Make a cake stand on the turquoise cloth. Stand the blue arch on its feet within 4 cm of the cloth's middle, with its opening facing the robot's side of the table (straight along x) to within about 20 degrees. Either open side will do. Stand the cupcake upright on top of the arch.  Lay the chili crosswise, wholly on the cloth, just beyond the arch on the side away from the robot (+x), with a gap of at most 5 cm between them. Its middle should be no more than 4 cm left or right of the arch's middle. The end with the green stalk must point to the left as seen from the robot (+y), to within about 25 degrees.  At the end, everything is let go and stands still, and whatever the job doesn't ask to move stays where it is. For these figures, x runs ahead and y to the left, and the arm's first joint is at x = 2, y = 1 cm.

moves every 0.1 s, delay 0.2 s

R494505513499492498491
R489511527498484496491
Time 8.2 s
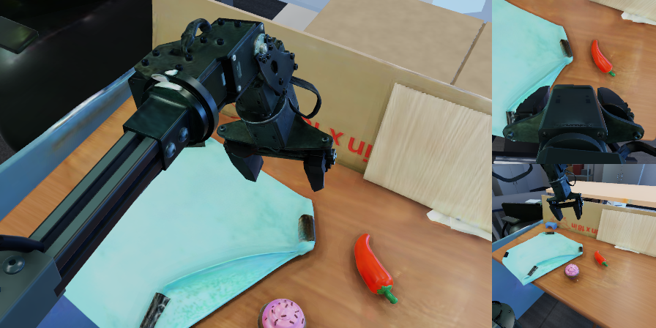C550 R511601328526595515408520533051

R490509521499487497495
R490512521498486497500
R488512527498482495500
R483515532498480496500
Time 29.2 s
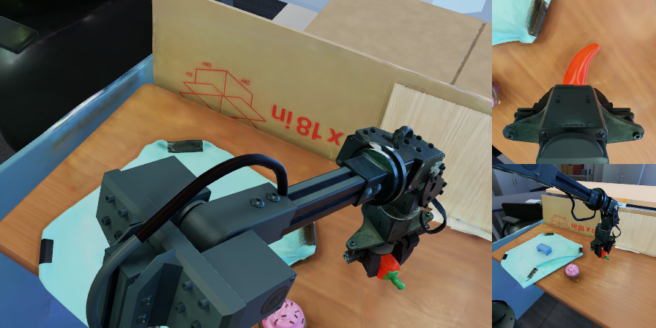C550 R537636325499600500408499460025

R499497500
R499497501
R500497500
R500497501
R499497501
R499498500
R500497500
R500497501
R499497501
R494490505501507499500
R487482510501514500500
R483482511501517500500
R480486512500518500500
R479490512500519500500
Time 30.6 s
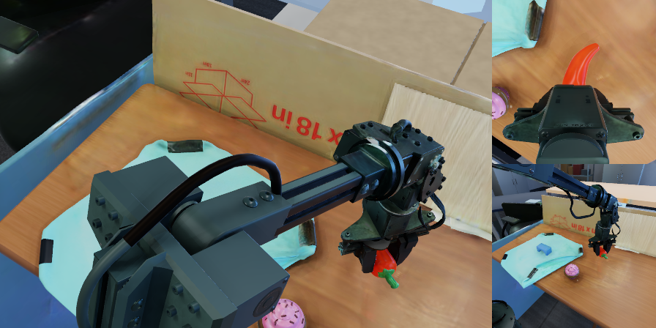C550 R535632326498600500402498479025

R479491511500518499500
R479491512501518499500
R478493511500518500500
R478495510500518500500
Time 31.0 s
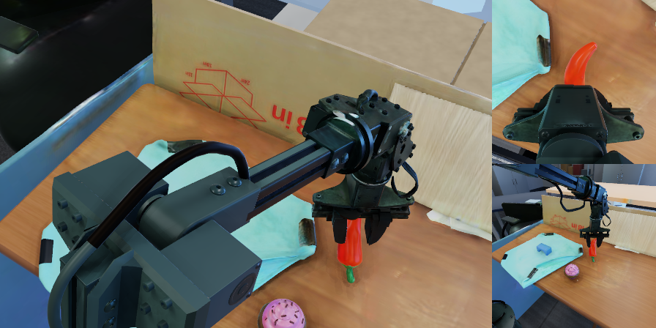C550 R528628331499600501400499509019

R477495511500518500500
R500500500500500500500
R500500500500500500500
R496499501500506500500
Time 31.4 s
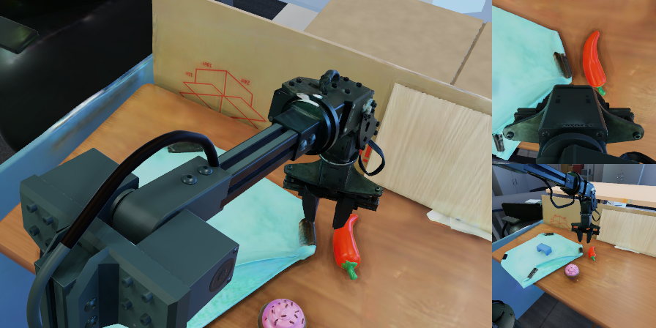C550 R522627335499600500403499524019

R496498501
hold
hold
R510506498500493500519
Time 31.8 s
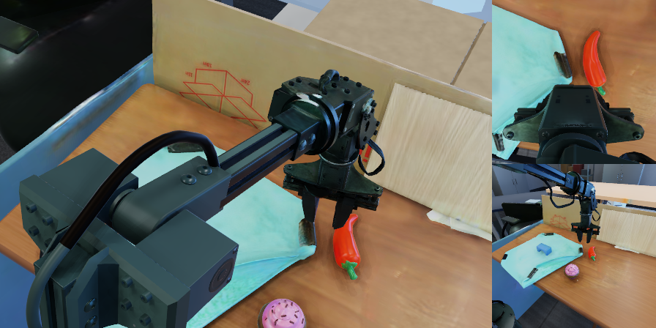C550 R522627334499600500405499530019

R519512497501487500519
R515510499501490499511
R514512498501493499500
R512512500501489499500
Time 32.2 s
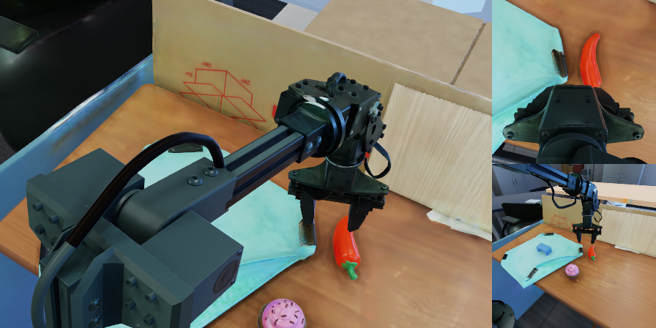C550 R526629333499600500402499519037

R512512500501490499500
R508508500501495499500
R505507500500496499500
R503508500500494499500
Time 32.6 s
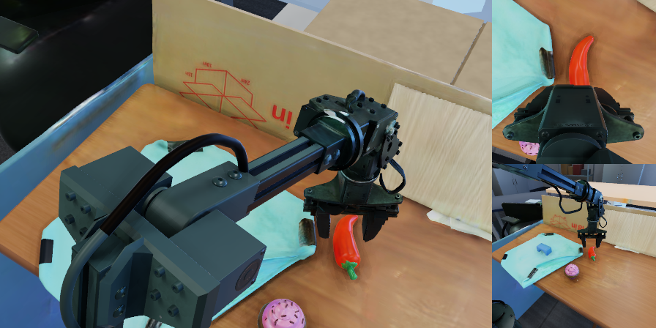C550 R529633332499600501400499507037

R503509500500494499500
R503509499500495499500
R502509498500495500500
R502510497499495500500
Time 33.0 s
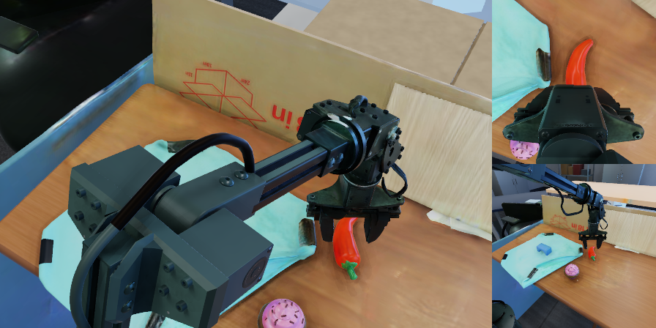C550 R530634333500600502400500500037

R501509498499496500500
R501506499
R500504499
R500503499
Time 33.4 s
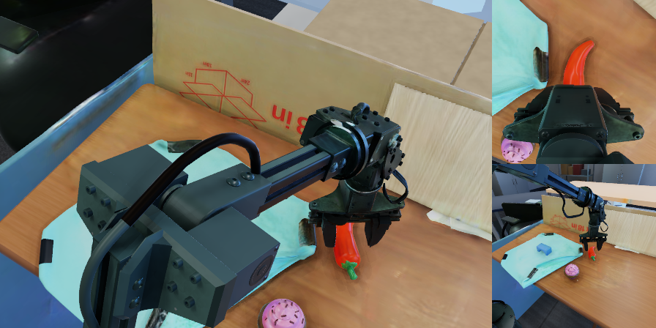C550 R530636333500600501400500496037

R500503499
R501503499
R501502500
R501503499
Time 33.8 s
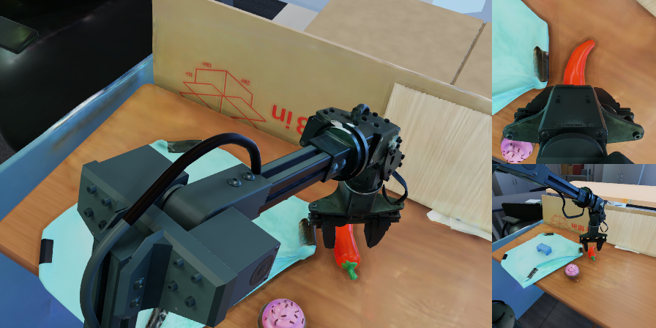C550 R530637333500600501400500496037

R501502500
R500502500
R501502500
R501503499
R501502500
R500503500
R501502500
R501511498
R501519498
R500521497
R500519498
R500513499
R500511498
